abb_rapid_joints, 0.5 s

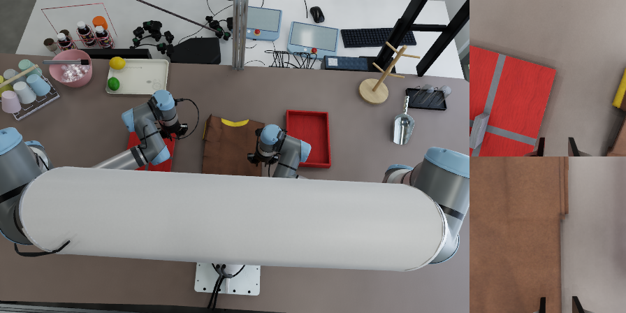R joints 29 -58 93 -85 110 70, 414 -125 44, 1 1 -100, -1 -100 -1, 35. L joints -44 -117 -100 -90 -119 -72, 489 269 124, 0 0 -100, 24 -97 0, 30. Camera -140 -2 1443, 39 0 -92, 4 -100 2
T_ROB_R: MoveAbsJ [29.2,-57.8,93.3,-84.6,109.7,70.0], vmax, fine, tool0;
T_ROB_R: g_MoveTo 35.1;
T_ROB_L: MoveAbsJ [-43.6,-116.8,-100.3,-89.9,-119.1,-71.6], vmax, fine, tool0;
T_ROB_L: g_MoveTo 30.1;

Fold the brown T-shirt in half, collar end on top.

T_ROB_R: MoveAbsJ [28.7,-57.9,90.6,-81.6,109.4,70.6], vmax, fine, tool0;
T_ROB_R: g_MoveTo 0.1;
T_ROB_L: g_MoveTo 30.3;
